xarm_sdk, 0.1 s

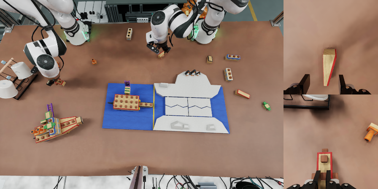R 417 -587 89, -16 -47 -87, -94 34 -1, 13. L 183 166 94, -20 18 -96, -66 -75 0, 52. Camera 826 30 936, -33 -2 -94, 0 100 -2
right.set_servo_cartesian([417.0, -586.8, 88.9, -179.6, -29.5, -109.9])
right.set_gripper_position(123)
left.set_servo_cartesian([183.0, 165.8, 94.1, -179.9, 15.4, -41.3])
left.set_gripper_position(496)

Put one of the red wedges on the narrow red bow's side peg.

right.set_servo_cartesian([417.2, -586.6, 89.1, -179.5, -29.6, -110.0])
right.set_gripper_position(1)
left.set_servo_cartesian([178.4, 168.3, 79.8, -179.8, 15.1, -41.2])
left.set_gripper_position(501)
